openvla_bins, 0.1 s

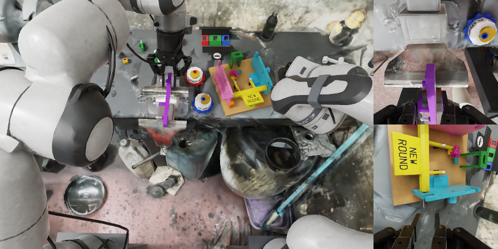R 342 -149 931, -13 -16 98, -21 -96 -18, 24. L -56 -135 845, -5 80 60, 100 7 -1, 32. Camera 922, 1 -39 -92

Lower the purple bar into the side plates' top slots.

128 128 128 128 128 128 70 128 130 129 128 128 128 92
